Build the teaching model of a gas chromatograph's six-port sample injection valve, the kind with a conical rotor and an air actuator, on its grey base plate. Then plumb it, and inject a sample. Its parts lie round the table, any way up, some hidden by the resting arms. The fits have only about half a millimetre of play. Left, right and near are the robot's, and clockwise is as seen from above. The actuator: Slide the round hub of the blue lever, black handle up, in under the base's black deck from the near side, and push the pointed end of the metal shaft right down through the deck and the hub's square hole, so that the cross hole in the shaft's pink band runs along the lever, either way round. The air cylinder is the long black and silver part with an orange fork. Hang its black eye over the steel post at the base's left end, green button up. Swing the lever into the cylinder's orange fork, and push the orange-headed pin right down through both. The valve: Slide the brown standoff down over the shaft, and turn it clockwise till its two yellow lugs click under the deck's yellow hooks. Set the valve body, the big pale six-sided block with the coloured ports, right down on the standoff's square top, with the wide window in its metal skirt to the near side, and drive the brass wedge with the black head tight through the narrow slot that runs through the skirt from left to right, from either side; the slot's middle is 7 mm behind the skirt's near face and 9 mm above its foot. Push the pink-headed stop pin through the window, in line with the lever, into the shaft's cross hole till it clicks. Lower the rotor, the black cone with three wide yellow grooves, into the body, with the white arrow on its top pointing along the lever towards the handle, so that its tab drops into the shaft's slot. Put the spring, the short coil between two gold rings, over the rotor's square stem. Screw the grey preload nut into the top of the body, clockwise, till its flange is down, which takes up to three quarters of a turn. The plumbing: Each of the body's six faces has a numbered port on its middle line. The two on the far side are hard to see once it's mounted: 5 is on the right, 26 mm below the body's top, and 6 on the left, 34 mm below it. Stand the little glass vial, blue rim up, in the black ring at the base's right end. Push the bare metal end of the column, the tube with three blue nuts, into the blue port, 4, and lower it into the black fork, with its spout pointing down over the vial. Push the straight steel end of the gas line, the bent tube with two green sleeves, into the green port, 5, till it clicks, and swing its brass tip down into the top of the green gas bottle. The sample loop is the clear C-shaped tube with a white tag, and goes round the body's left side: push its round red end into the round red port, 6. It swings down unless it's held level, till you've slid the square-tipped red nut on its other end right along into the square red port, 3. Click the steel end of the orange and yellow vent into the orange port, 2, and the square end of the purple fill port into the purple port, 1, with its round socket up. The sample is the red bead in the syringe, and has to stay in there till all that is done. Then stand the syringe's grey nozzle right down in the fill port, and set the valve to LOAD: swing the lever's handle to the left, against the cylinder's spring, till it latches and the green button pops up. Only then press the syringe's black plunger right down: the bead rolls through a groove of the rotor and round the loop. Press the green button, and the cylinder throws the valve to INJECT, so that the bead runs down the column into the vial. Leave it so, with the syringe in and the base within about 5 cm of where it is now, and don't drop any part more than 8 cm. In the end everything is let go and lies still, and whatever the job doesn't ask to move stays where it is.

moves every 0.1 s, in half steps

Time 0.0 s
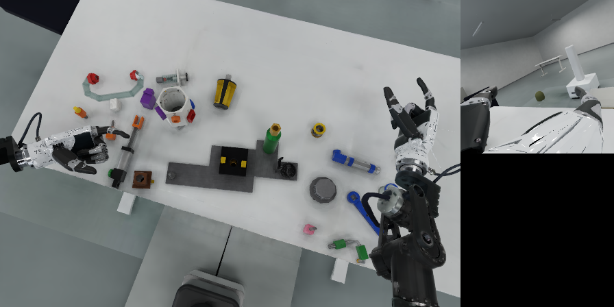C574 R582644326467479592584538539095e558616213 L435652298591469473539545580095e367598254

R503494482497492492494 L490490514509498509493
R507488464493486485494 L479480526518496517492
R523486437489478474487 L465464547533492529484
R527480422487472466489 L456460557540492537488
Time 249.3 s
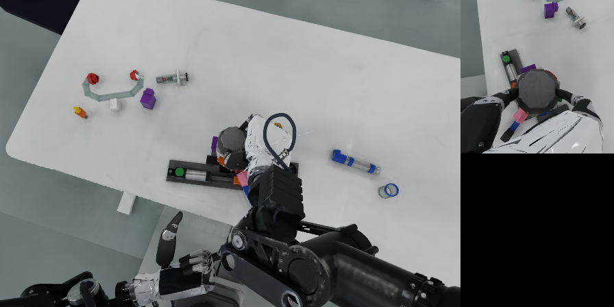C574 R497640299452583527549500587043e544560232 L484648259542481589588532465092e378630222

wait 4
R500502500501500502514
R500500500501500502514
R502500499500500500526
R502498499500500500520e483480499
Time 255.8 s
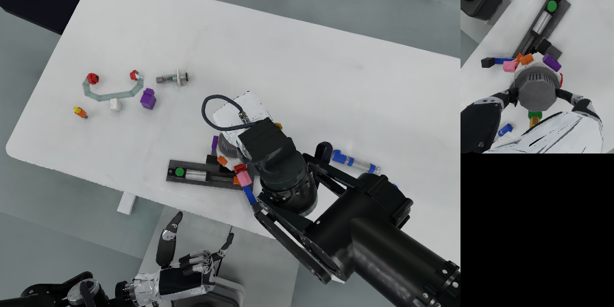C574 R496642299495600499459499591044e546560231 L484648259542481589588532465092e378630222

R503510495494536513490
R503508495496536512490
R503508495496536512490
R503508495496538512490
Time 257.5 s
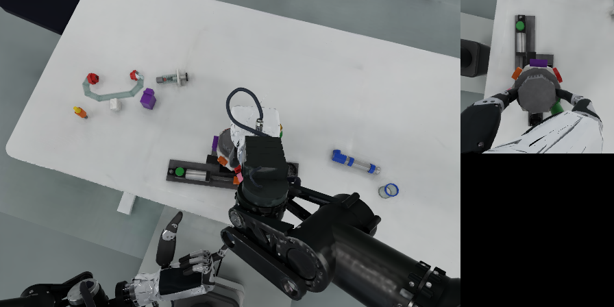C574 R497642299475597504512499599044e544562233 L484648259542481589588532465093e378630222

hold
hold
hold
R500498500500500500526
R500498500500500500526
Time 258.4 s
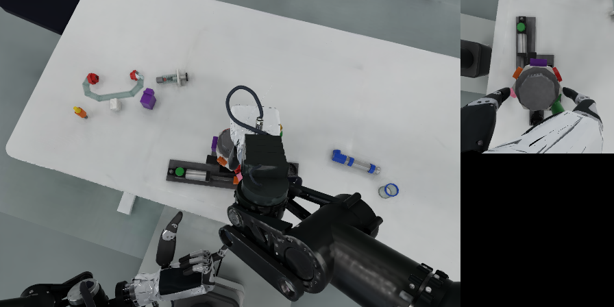C574 R496639299475597503512500599067e542558232 L484648259542481589588532465093e378630222

R488450502
R488448502e476450485
R495468504e477460489
R497484505
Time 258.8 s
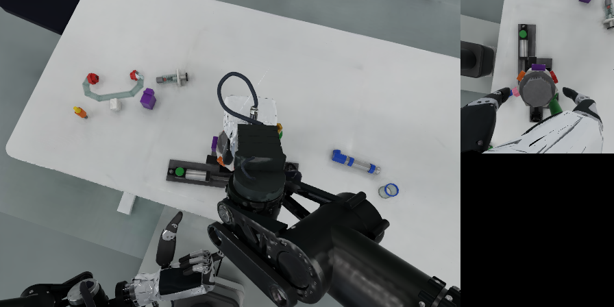C574 R494632299475597503512500599067e539551230 L484648259542481589588532465093e378630222

hold
hold
hold
hold
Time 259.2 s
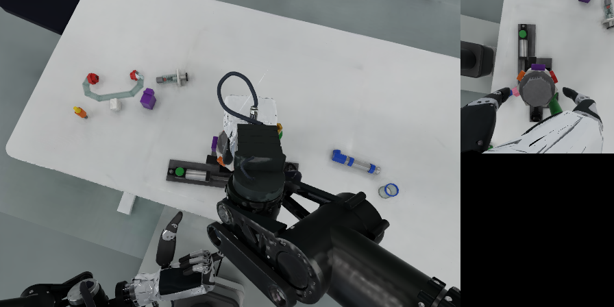C574 R494632299475597503512500599067e539551230 L484648259542481589588532465093e378630222

hold
hold
R524508496501502504500
R547516491502506506500
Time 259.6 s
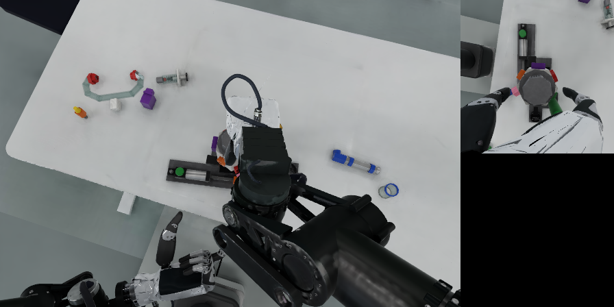C574 R497633298474596505513499599067e541551229 L484648259542481589588532465093e378630222

R583528483501510510500e546490479
R600534477503512514500e556492471
R616532476505514515496
R621540472506516517500
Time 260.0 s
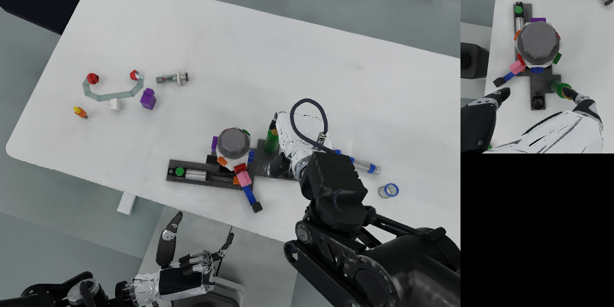C574 R516639294466593510520497598067e553551223 L484648259542481589588532465093e378630222

R627550470504518518482
R625552469502516518483
R625554469501516516491
R627556470503518516500e559544457
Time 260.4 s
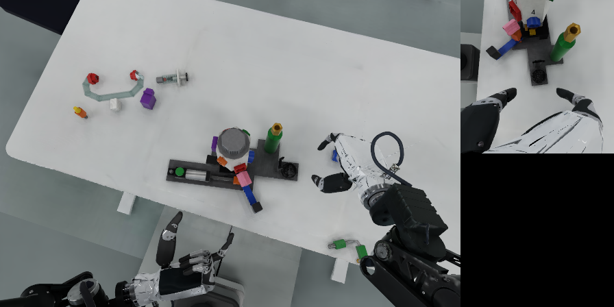C574 R540649289456588516529497596050e569559215 L484648259542481589588532465093e378630222

R625558471503518516500
R623560470503518516500
R624564467503518516500
R625568465503516514500
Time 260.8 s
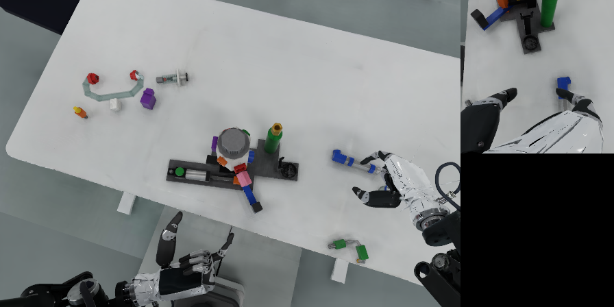C574 R561659285448582524538497593050e577569208 L484648259542481589588532465093e378630222

R615566466503514514500
R605566467500514513500
R589560470499512511500
R572552476501510510500
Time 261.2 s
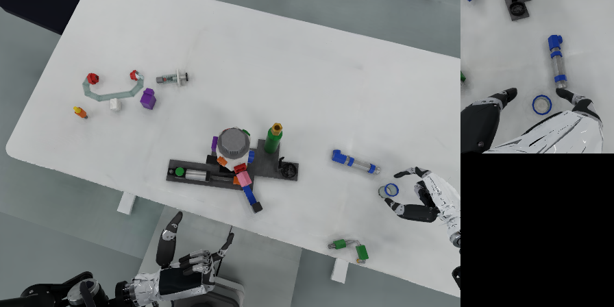C574 R584671279443576531546499589050e580584204 L484648259542481589588532465093e378630222

R553540480501508508500
R539534483499506504500
R520518491
R504510494
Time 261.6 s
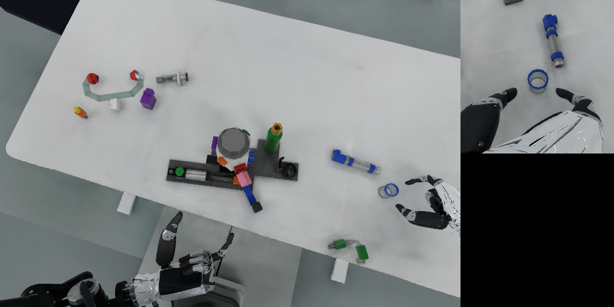C574 R591676277442574533549500587050e579592203 L484648259542481589588532465093e378630222

hold
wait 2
R491514505
R483528512
R477532512
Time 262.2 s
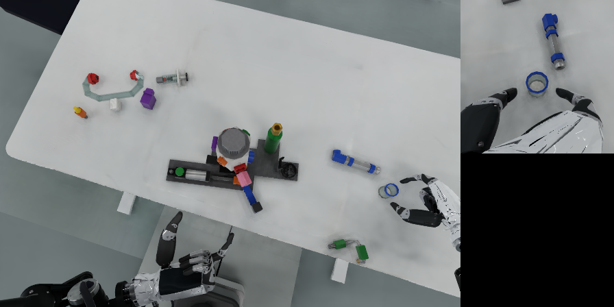C574 R589679279442574533549500587050e578594204 L484648259542481589588532465093e378630222

R478528509
R487516504
R496506501
R500502500500500500485
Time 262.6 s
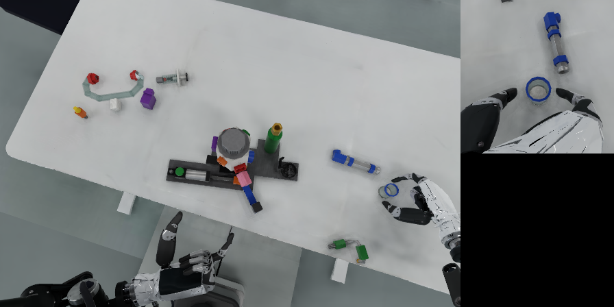C574 R586681279442574533549500587045e576597206 L484648259542481589588532465093e378630222

R498504501498500501485
R498504501498500501464
R500502500500500500470e502506493
R500500500500500500475e503504491
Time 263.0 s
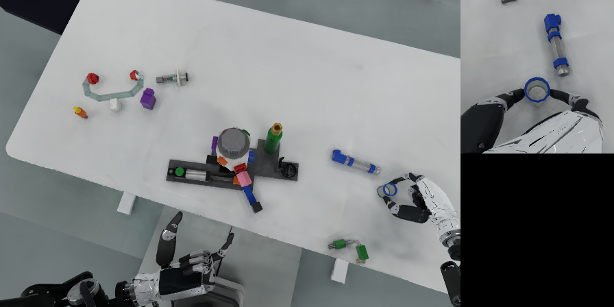C574 R586682280441574533549500587030e576597205 L484648259542481589588532465093e378630222

R505502496500502500475
R505502496500502500475
R501482497
R501460497
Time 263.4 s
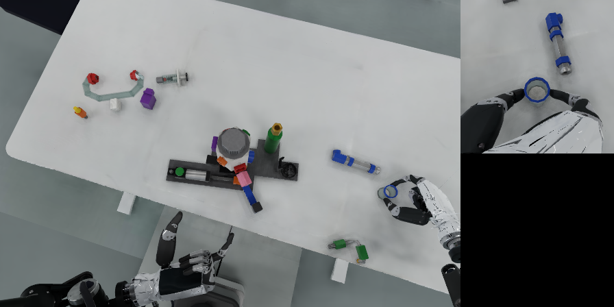C574 R586681279441574532549501587030e577596205 L484648259542481589588532465093e378630222

R506448504
R506452506
R504472505
R504486505
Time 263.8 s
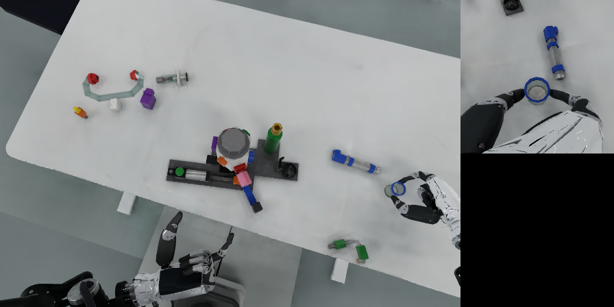C574 R586674279441574533550501587030e580589203 L484648259542481589588532465093e378630222

R501496504
hold
hold
hold
R499496503
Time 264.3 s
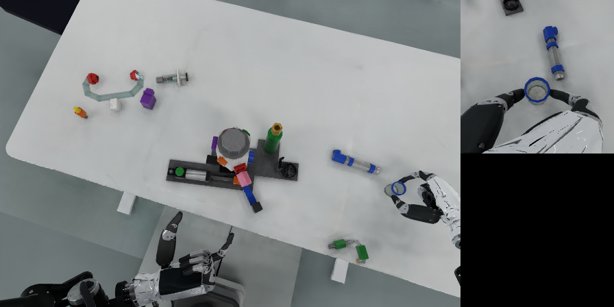C574 R586673279442574533549500587030e580588203 L484648259542481589588532465093e378630222

hold
hold
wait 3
R471492508500498500490
R442486515
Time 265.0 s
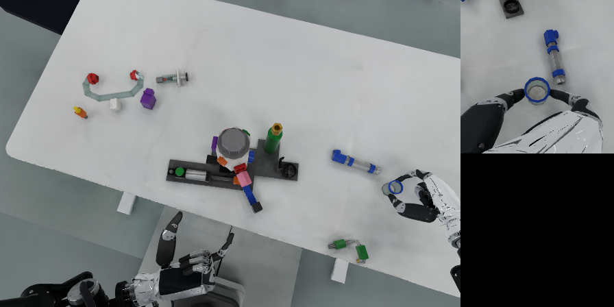C574 R582672281442574533549500587030e580587203 L484648259542481589588532465093e378630222

R403478526499494503490
R381476529498492501490
R366482534500490500490
R358490535499490503490
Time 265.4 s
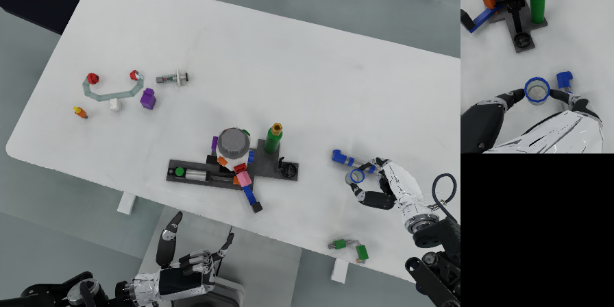C574 R560669287441575530546501589030e577582208 L484648259542481589588532465093e378630222

R360500534499490503490
R361506533499490503490
R382516525499492503490
R399518521499492503490
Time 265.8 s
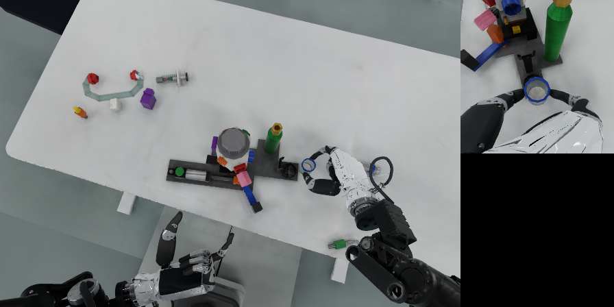C574 R536670293439574527542501591030e570584218 L484648259542481589588532465093e378630222

R442532509
R473544503
R492534496
R494514496
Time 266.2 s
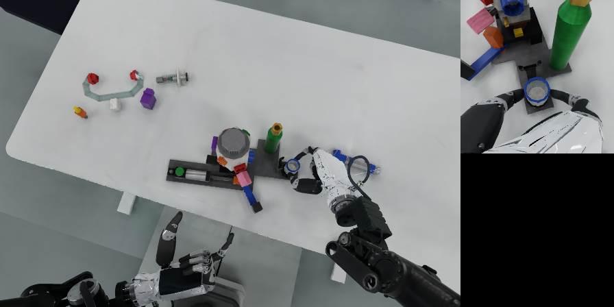C574 R530676294438574526540502591030e566589221 L484648259542481589588532465093e378630222

R497504499
hold
R497502499
R497502499
hold
R497506499
R497508499
R497508499
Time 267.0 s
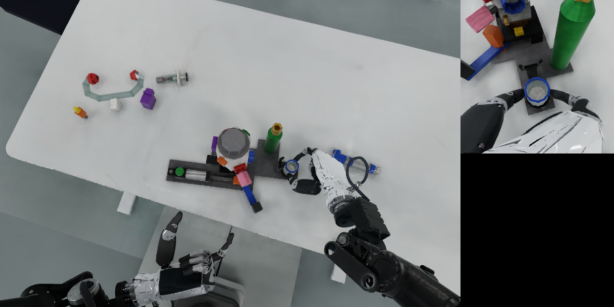C574 R530677294438574525540502592030e566590221 L484648259542481589588532465093e378630222

R500508500
R500508500
R499506498
R499506498
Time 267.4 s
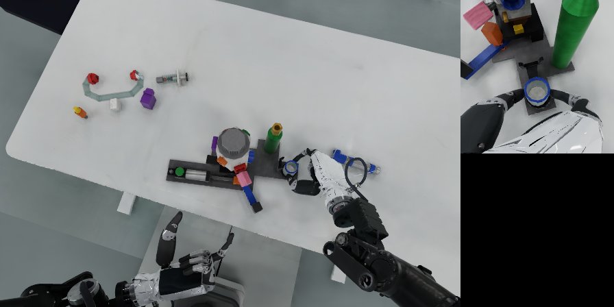C574 R530678294438574526540502591030e566591221 L484648259542481589588532465093e378630222

R500506500
R500508500
R500508500e506514492
R499508498e505514490
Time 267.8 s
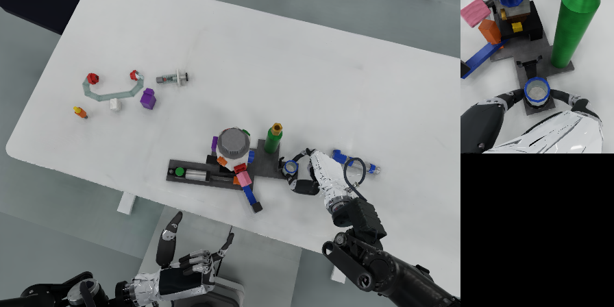C574 R530679294438574526540502592030e566592221 L484648259542481589588532465093e378630222

R501508496
R499506498
R499506498
R499508498
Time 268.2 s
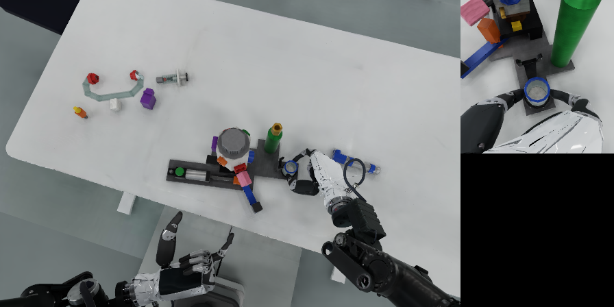C574 R530680294438574526540502591030e566594220 L484648259542481589588532465093e378630222

R500500500
R500500500500500500490
R501500497
R501500497
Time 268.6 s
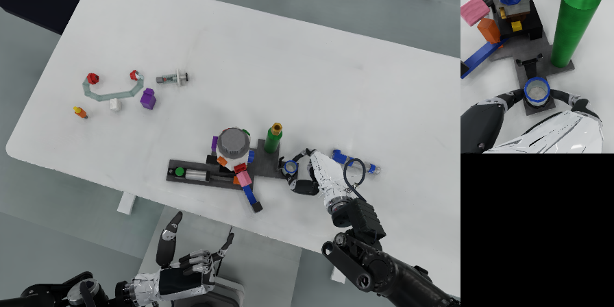C574 R530680294438574526540502591030e566594220 L484648259542481589588532465093e378630222

hold
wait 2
R500500500500500500514
R500500500500500500510
R500500500500500500506
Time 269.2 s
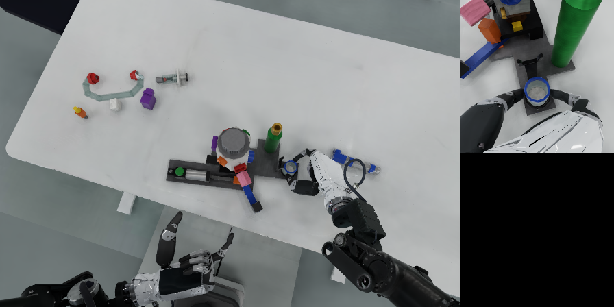C574 R530680294438574526540502592030e566594220 L484648259542481589588532465093e378630222

hold
hold
hold
R502498499500500500525
R504496499500500500525
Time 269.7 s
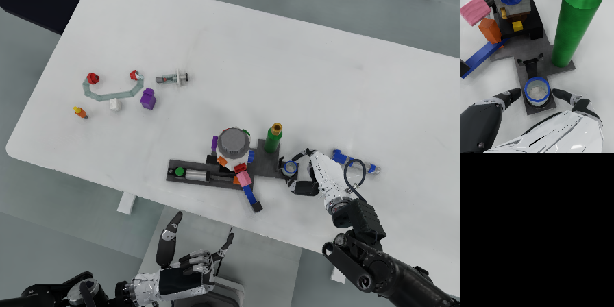C574 R530680294437574526540502591044e566593220 L484648259542481589588532465093e378630222

R504496499500500500515
R503496501500500500505
R513482496
R524470490
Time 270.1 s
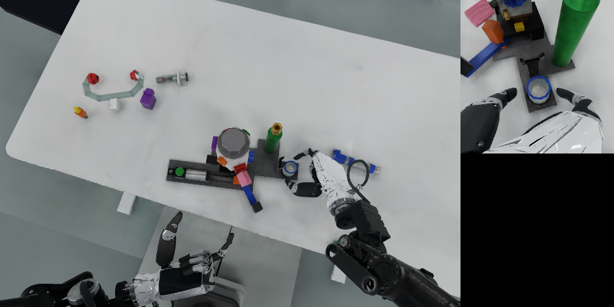C574 R531679293437573526540502592050e567592219 L484648259542481589588532465093e378630222

R535462491
R537460490
R523474494
R510490499
